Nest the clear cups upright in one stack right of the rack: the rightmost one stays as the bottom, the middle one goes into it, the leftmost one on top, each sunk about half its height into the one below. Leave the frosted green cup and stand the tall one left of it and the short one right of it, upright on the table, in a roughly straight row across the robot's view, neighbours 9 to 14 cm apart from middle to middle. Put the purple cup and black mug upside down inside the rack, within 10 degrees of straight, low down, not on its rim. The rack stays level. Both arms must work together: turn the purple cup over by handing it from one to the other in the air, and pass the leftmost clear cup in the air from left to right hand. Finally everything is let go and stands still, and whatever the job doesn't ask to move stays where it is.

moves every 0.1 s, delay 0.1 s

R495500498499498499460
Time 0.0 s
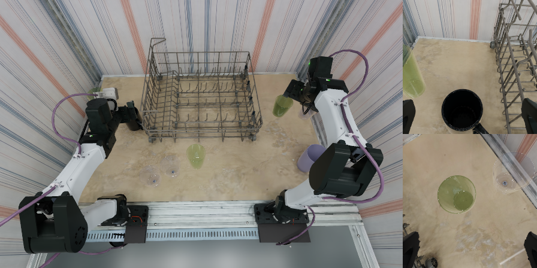C560 R596662382522581554586510449091 L418661376494541591599494510092

R489500495499495499460
R476500488497489498469
R466499482496483496488
R471494482497485496494
R470490478498484496500
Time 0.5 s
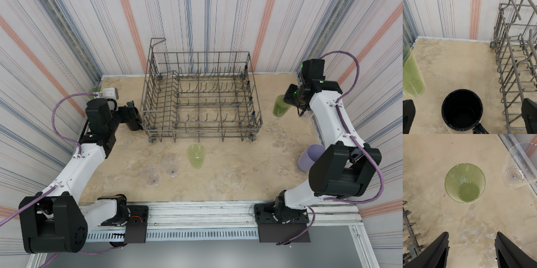C560 R589664381518583553590507458041 L418661376494541591599494510092

R468491475497482496500
R471495475496483496500
R467496474496481496500
R466497472496479495500
R471497474496482496500
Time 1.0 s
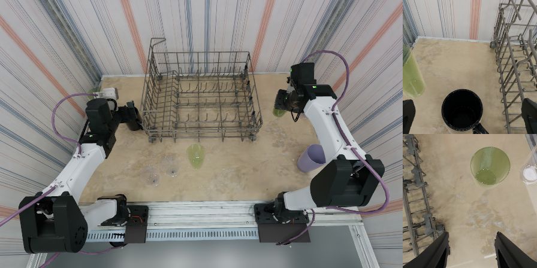C560 R577663375511584553597502477041 L418661376494541591599494510092

R469497473496481496500
R468498471496479496500
R474499474496483497500
R471499472496480497500
R470499471497479496500
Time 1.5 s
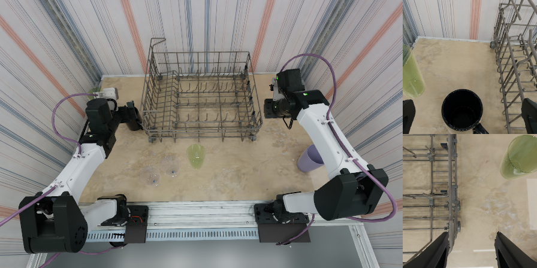C560 R564663367503586551600497501041 L418661376494541591599494510092

R475500474497482497500
R472499473497480497500
R470499473496479497500
R477500476497483497500
R473501473496481497500
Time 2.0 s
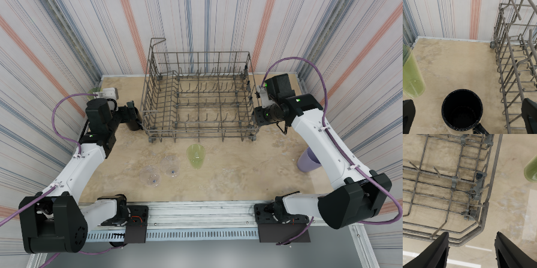C560 R553663360494587548597493524041 L418661376494541591599494510092

R471502471496479497500
R478501476497483498500
R474501474496481498500
R472501473496479498500
R479500477497483498500
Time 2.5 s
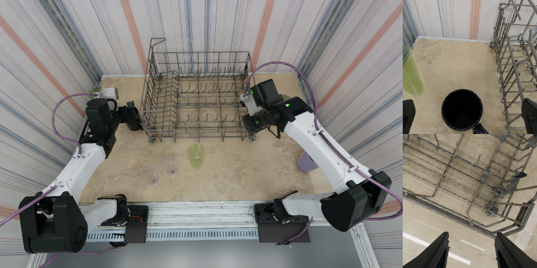C560 R541665354487589543588491546041 L418661376494541591599494510092

R474501476497480498500
R472502476496479497500
R478502480496483497500
R473503479496481497500
R470503479495479497500
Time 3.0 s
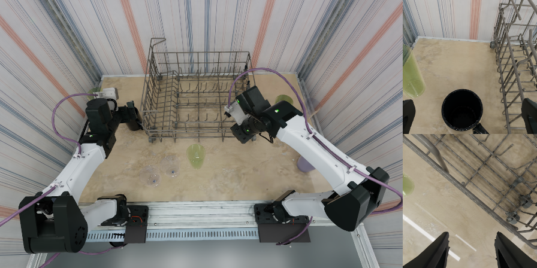C560 R530666346480591536575490566041 L418661376494541591599494510092

R475501484496483498500
R471500483497481498500
R468499482497479498500
R474498485497483498500
R470499483497481498500
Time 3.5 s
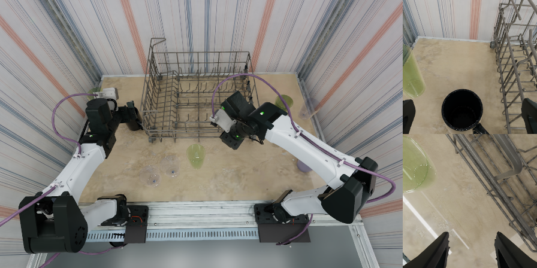C560 R519669340476593528557490582041 L418661376494541591599494510092

R469501481497479497500
R474500484497482498500
R470501482497480498500
R468501481497479498500
R472500484498482498500
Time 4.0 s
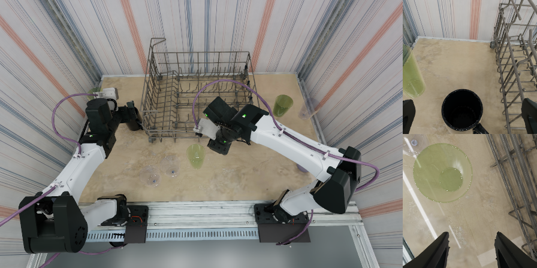C560 R507671335473594520537491592041 L418661376494541591599494510092

R469502481497480498500
R468503481498479498500
R472501484498482499500
R470503481498480498500
R467504481498479499500
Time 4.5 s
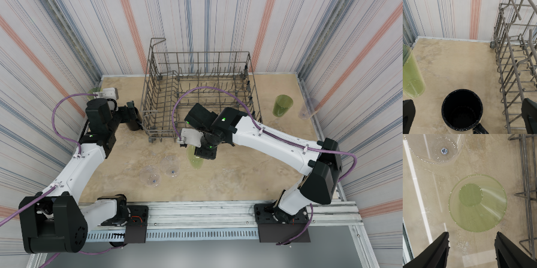C560 R495673329472595513514491599041 L418661376494541591599494510092

R470502483498481499500
R469505479498480499500
R470505480499480499500
R471504481499481499500
R474505482498482499500
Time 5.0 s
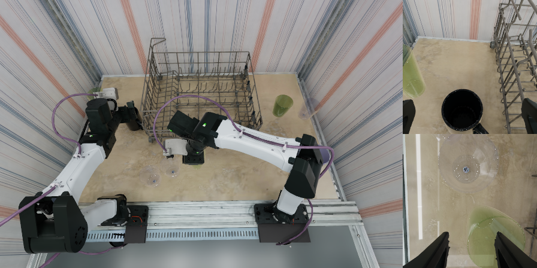C560 R482676323472596507491490599041 L418661376494541591599494510092

R478504484498485500500
R482503485498487500500
R485502486498488500500
R486501488498490500500
R488500490498492500500
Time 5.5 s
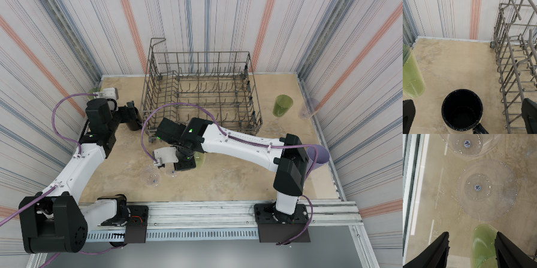C560 R475679319472596503476490597041 L418661376494541591599494510092

R490501490498492500500
R490501490498493500500
R490501490498493500500
R490501491498493500500
R492500492498494500500
